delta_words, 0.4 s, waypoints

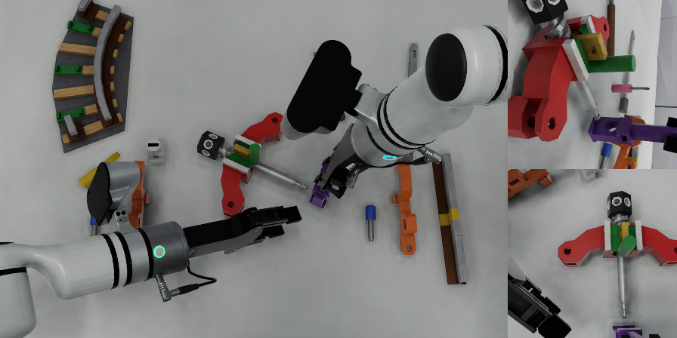R 92 675 252, -23 97 11, 43 0 90, 18. L 32 691 191, 84 44 31, 41 -90 15, 38. Camera 790, 0 93 35, 100 0 0

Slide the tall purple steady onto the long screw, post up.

R left 3 down 12 away 2 tipaway 0 close 18 L away 1 tipaway 0 open 1
